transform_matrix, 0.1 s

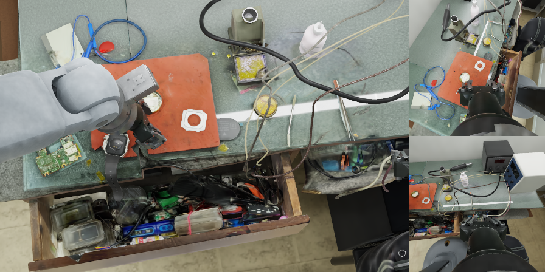R 330 -416 142, 47 -4 -88, -9 -100 0, 20. L 464 8 76, 10 -30 -95, -94 -33 1, 61. Camera 134 -34 1132, 27 -4 -96, -15 -99 0
right matrix: 0.880 -0.085 0.468 0.330 -0.075 -0.996 -0.040 -0.416 0.470 0.000 -0.883 0.142; gripper: 0.020
left matrix: 0.313 -0.945 0.096 0.464 -0.897 -0.327 -0.298 0.008 0.313 0.007 -0.950 0.076; gripper: 0.061

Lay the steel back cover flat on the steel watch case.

left matrix: 0.069 -0.997 0.022 0.480 -0.946 -0.072 -0.317 -0.017 0.318 0.001 -0.948 0.076; gripper: 0.063
